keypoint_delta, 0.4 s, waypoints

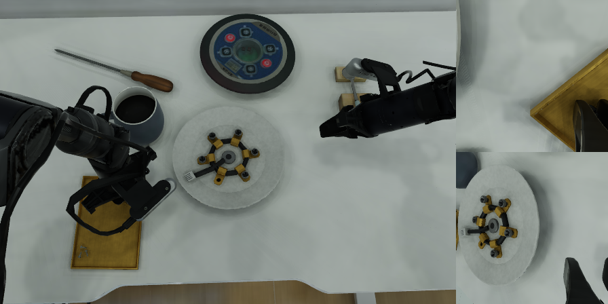R 198 775 392, -64 76 12, 75 59 31, 26. L -165 843 292, -1 100 -1, -70 -1 -71, 12. Camera 863, 2 91 41, 100 -2 0

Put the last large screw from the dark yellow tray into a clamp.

R500501500496496499502501501 L495498501509501511492500494
